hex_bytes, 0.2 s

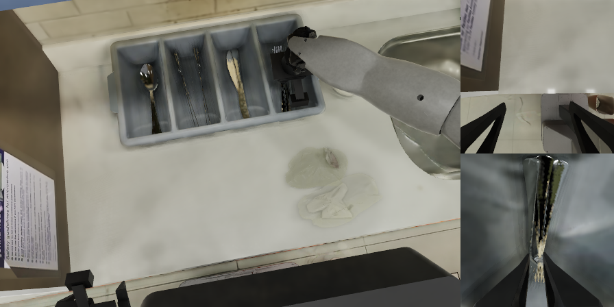R 149 948 506, -2 97 22, -99 1 -15, 19. L -268 881 -34, -9 82 56, 99 -1 16, 89. Camera 991, 0 96 29, 100 0 0

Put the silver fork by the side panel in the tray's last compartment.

7EB7F77FA802803808C2C80080080080080080001C
